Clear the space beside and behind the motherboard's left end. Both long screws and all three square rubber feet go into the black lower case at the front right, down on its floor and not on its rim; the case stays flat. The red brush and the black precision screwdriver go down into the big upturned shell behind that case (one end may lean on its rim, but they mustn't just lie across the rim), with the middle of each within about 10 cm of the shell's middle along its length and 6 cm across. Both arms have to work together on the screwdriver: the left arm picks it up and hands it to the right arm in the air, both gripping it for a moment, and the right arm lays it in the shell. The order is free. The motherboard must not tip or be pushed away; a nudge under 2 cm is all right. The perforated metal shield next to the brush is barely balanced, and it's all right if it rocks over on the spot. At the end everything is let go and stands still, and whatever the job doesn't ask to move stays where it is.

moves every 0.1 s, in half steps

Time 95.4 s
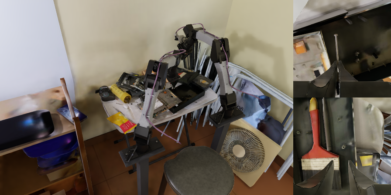C539 R569698606465584541576500565021 L548709539505591542590477537002

L597484524505528489499
L596494521505528489499
L585512516505528489499
L577526515505528489499
L559538515506528487499
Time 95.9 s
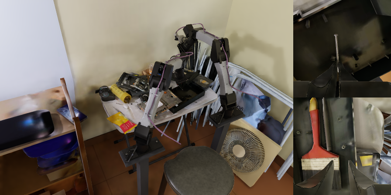C539 R569698606465584541576500565021 L563715543516590541593473524002

L547546512506528487499
L530530501501524492499
L518538488497518497499
L513540490499514497499
L512540492500512496499
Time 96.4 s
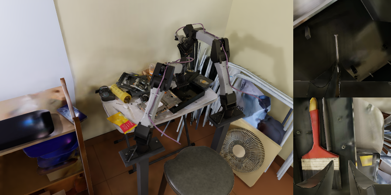C539 R569698606465584541576500565021 L567724544523588542594469516002

L509526491499510497499
L509520491499508497499
L510516493499508497499
L507520490498508499499
L504522486498508499499
